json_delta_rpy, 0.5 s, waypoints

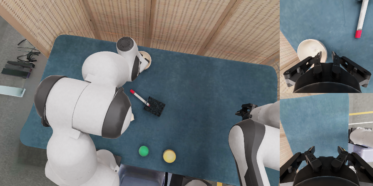R 330 -243 312, 0 0 -100, -100 -1 0, 85. L 551 245 51, 14 -6 -99, -91 38 -15, 38. Camera 159 97 1021, 25 8 -96, 30 -96 0

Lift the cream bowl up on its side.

{"left": {"position": {"x": 2.8, "y": -1.1, "z": -4.6}, "rotation": {"roll": -0.3, "pitch": 0.0, "yaw": -0.3}, "grip": 0.00}}
